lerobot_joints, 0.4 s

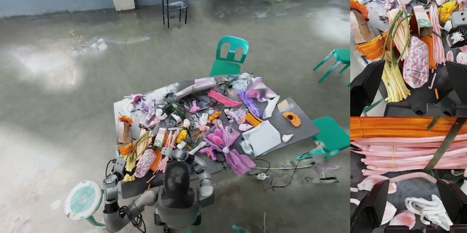R joints -80 -8 44 5 37 92 18, 265 66 70, 14 34 -93, 94 -34 2, 62. L joints 60 57 108 -32 -83 64 -46, 152 288 256, 75 -27 -60, -32 -95 3, 82. Camera -109 14 1199, 54 3 -84, 6 -100 0
{"right_j1.pos": -79.6, "right_j2.pos": -7.5, "right_j3.pos": 43.7, "right_j4.pos": 4.8, "right_j5.pos": 36.6, "right_j6.pos": 91.8, "right_j7.pos": 17.9, "right_grip.pos": 76, "left_j1.pos": 60.4, "left_j2.pos": 57.1, "left_j3.pos": 108.3, "left_j4.pos": -32.1, "left_j5.pos": -82.6, "left_j6.pos": 63.9, "left_j7.pos": -45.8, "left_grip.pos": 100}

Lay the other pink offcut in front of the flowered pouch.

{"right_j1.pos": -78.8, "right_j2.pos": -0.3, "right_j3.pos": 44.9, "right_j4.pos": 7.8, "right_j5.pos": 86.0, "right_j6.pos": 92.0, "right_j7.pos": -33.9, "right_grip.pos": 69, "left_j1.pos": 60.4, "left_j2.pos": 57.1, "left_j3.pos": 108.3, "left_j4.pos": -32.1, "left_j5.pos": -82.6, "left_j6.pos": 63.9, "left_j7.pos": -45.8, "left_grip.pos": 100}
